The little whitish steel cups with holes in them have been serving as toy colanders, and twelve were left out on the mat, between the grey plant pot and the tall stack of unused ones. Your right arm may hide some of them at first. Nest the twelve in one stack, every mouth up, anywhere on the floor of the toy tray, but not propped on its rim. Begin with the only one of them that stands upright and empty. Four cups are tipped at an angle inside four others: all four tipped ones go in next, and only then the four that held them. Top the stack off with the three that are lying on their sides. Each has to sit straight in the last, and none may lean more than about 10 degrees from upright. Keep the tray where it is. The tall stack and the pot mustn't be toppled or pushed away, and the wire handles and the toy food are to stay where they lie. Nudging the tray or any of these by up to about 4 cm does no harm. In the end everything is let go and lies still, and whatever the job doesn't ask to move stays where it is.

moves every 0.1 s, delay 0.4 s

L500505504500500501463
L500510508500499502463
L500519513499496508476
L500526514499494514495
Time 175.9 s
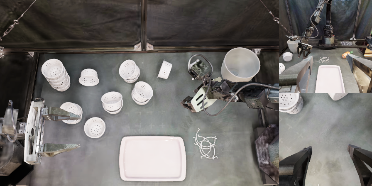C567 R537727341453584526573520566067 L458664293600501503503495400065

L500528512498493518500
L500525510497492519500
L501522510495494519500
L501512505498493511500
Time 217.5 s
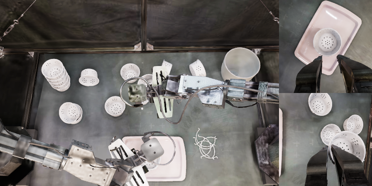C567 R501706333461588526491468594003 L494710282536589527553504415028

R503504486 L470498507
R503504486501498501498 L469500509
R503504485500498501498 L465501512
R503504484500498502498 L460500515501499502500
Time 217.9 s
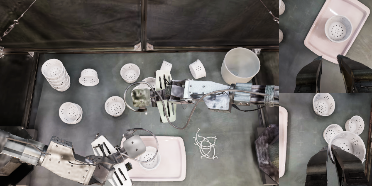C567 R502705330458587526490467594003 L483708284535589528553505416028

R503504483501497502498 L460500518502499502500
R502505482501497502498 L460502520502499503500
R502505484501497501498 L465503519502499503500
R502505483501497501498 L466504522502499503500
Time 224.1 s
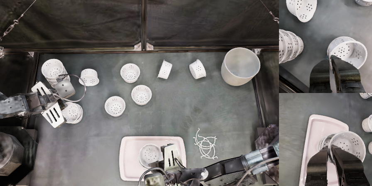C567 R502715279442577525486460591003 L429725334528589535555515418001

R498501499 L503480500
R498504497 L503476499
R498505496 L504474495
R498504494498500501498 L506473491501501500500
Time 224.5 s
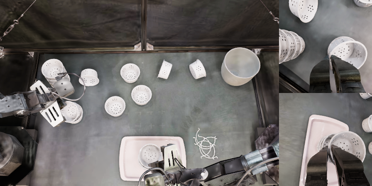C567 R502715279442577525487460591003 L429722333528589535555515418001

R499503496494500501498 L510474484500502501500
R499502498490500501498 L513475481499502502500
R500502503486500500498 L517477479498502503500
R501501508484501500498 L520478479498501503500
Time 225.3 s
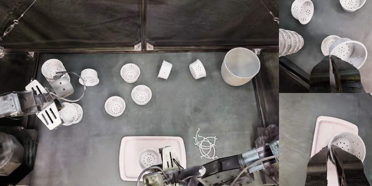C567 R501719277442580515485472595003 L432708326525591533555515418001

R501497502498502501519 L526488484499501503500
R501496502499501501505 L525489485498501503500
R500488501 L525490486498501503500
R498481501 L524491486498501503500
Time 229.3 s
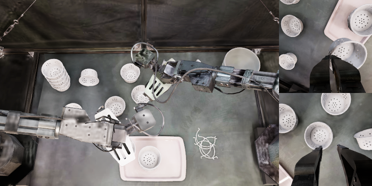C567 R504718348467592521561504579026 L478701297505598520550515414001

R497504506 L500501495
R497502506 L500500496
R498500505 L500499497
R499498505 L500498498
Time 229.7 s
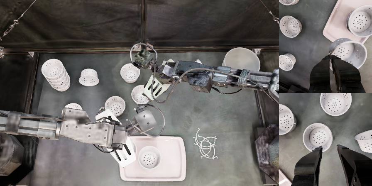C567 R503721348467592521562504579026 L479702296506598520550514414001

R499497505 L500498498
R499497505 L500498498
R499498504 L500498498
R500499503 L500498499
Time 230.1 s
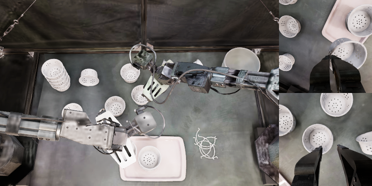C567 R503722349467592521561504579026 L479702295506598520550514414001

R499498501 L500498500
L500498500
L500498500
hold
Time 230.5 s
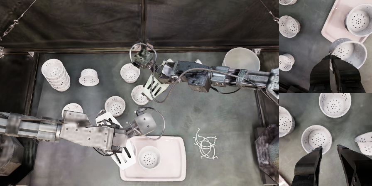C567 R503722350466592522562504578026 L479702295506598520549514414001

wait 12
L509500501
L517500502
L526503502499500500500
L531508503
L534510503
L535510504
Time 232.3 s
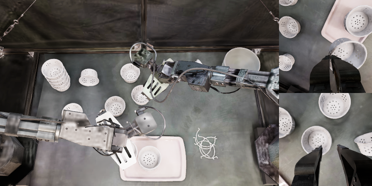C567 R502722350466592522562504578026 L480701295507598520550514414001

L529511503
L522513502
L512515500
L505517498
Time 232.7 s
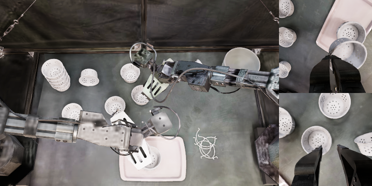C567 R502722350466592522562504578026 L491701295508598519550513414001

L502515497
L500515498
L499513498
L498511498
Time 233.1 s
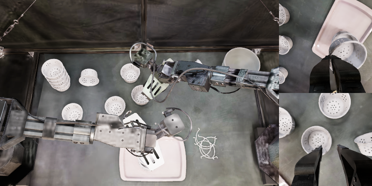C567 R502722350466592522562504578026 L497704294508598519550513414001

L498510499
L498510500
R497508504500500501500 L498510500
R493516507500500502500 L498510500
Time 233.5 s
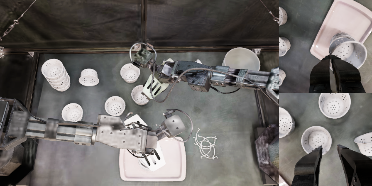C567 R502722350466592522562504578026 L498706294509598519550512414001

R493525508 L498509498
R493529507500501503500 L499509497
R496526506 L499509495498500500500
R498523503 L500509495497500500500
R502517501 L500509497493500500500
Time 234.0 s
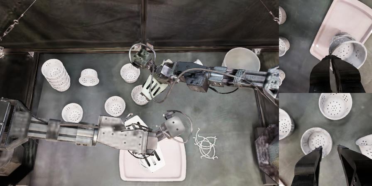C567 R501725351465591522562505578026 L498708294507598519550513414001

R503511500 L500510500490500501500
R504507500499500498495 L499511505486500501500
R504506500500500499495 L500511508484499501500
R504505500500500499474 L500512507483499501500
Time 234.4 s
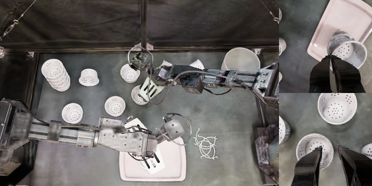C567 R498731353462590523562506578026 L498711292508598517549511414001

R503503500500500499476 L500513506484499501500
R502503500499500499489 L500508504490499501528
R502503500 L500504502495499500528
R502502500 L500502501498500500519
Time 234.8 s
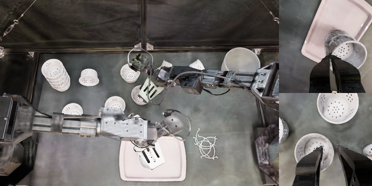C567 R499733353463590523562506578018 L498714292507600501549498413001

R502502500 L500501500
R501502500
R501502500
R501502500
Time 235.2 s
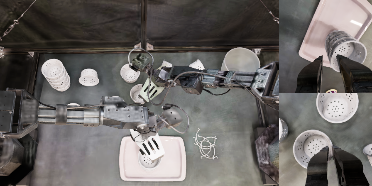C567 R499733353463590522562506578002 L498716294506599491550489414026

R499495501 L501493501
R497488502 L504484501
R497479501 L502475501
R496472499 L499469501
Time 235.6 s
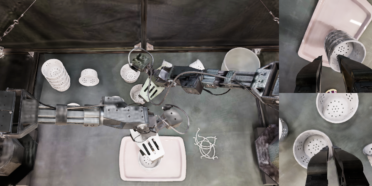C567 R499733353463590522562506578002 L498716293506599490549488414028

R495461490504496502499 L486472498501500497500
R494452483507493503499 L476472496502501494500
R493460484506493503499 L480480496502500495500
R495467479505493502499 L475487496503502494500
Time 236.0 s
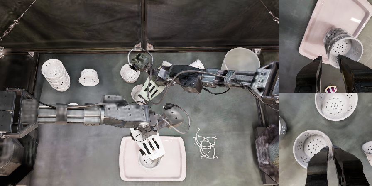C567 R500732352466592521562505578002 L497714293504599490549489413028

R499470478505492501499 L468491496505503493500
R499467475506491501499 L463491496506504492500
R498465471507490501499 L462493500506505492500
R499466469507490500499 L461496503506505493500
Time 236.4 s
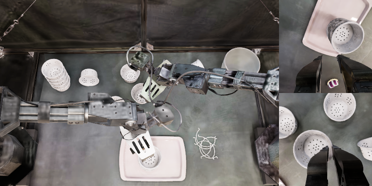C567 R500722349465591523558501582002 L490708293506599491548489413028

R499470473506491501499 L466497504506504493500
R499473475505492501499 L466499506506504493500
R500475476505492501499 L465501509506505493500
R499479480504494501499 L472502508505504495500
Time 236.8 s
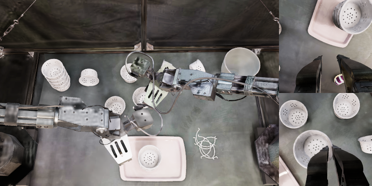C567 R501714342464590525550495587002 L477707292513599497544492411028

R499480480504494501499 L473502511505504494500
R500480480504494501499 L469504516506504494500
R499483485503495501499 L477503513504502495500
R499484483503495501499 L479504516504502496500
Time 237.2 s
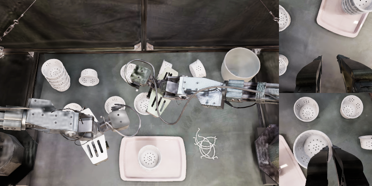C567 R502707334463589527542490590002 L465707294520598503539495408028

R500484482503495501499 L476506518504503496500
R500481479503494501499 L474507522505503495500
R499481478503494501499 L475508523505502495500
R500484478503494501499 L478508522505502495500
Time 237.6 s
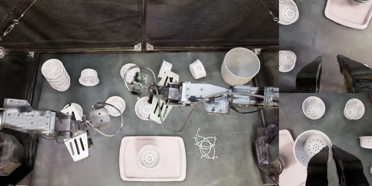C567 R502703329462588528536486592002 L456708298526596507534497406028

R499485479504494501499 L479509522505502496500
R500486479503494501499 L482509521504502496500
R500487480503495501499 L484509521504502496500
R500489480502496501499 L486510520503501497500
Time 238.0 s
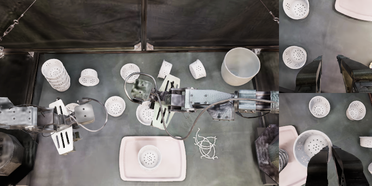C567 R503699324461587529531482594002 L447709305532594511530501405028

R500491479502496501499 L488511519502500498500
R500495481501497501499 L490512518
R500498484 L492512515500499499500
R499498488 L495510511
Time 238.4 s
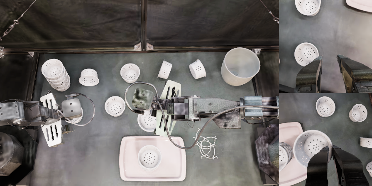C567 R503697318460587530525479594002 L440712312537592515526505404028

R499499491 L497511507
R498499492 L499512504
R498499492 L499513503
R498499493 L499511503
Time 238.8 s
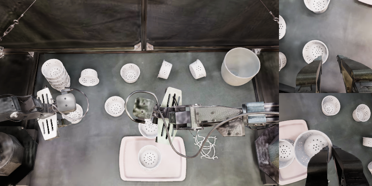C567 R504697313460587530522477595002 L437715318540590517525507404028

R498500493 L499511502
R498501493 L500511501
R498502492 L500512501
R498501493 L500510500
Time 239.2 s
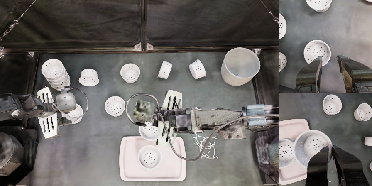C567 R504698312460586530522477595002 L436717319540590517526507404028

R498500494 L500507500
R498499495 L499505500
R497499495 L499505500
R497499495 L499505500
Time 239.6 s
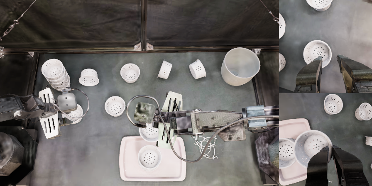C567 R504699311460586530523477595002 L437719320540590517526507404028

R498499496 L499504500
R499499498 L500503500
hold
hold
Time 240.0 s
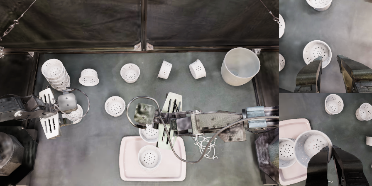C567 R504699311459586530522477595002 L437720320540590517526507404028

hold
hold
R499499494 L500508500
R498498487501500501499 L501517500
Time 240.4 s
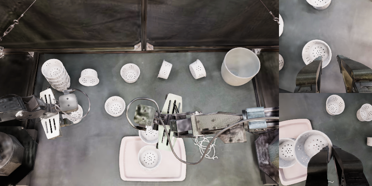C567 R504699310459586530522477595002 L436721320539591516526506404028

R498497479 L502525501
R498496474 L503527501501501500500
R498497473501499501499 L502524501
R496497473 L502520500
R496500479 L501511499
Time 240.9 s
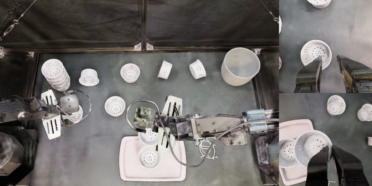C567 R504699308458586530523477595002 L437725320539591517527506404028

R497503484 L499506499
R497506490 L499502498500501500495
R498509493 L499501498500501500495
R498509496 L499501498500501500475
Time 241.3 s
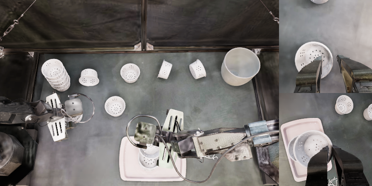C567 R504698298457585531522477595002 L438732321539590517527507404028

R500509497 L499501499500501500477
R501508499 L499500499500501500490
R501506500
R501504501
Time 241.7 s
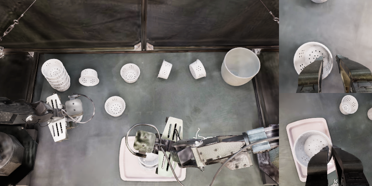C567 R503700294456585531523477595002 L438733321539590517527507404017

R501503500
R501504500 L502494501
R501504500 L504487502
R502506500 L505484502
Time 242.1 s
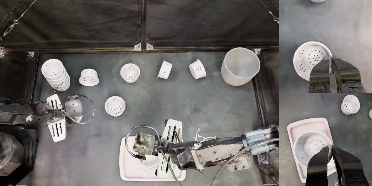C567 R502701294456584531523477595002 L438733321539590517526507404001

R501506498 L506481503
R500508496 L505478499
R500508495499500500499 L504475495501501499500
R500509497494500500499 L506470486499504499500
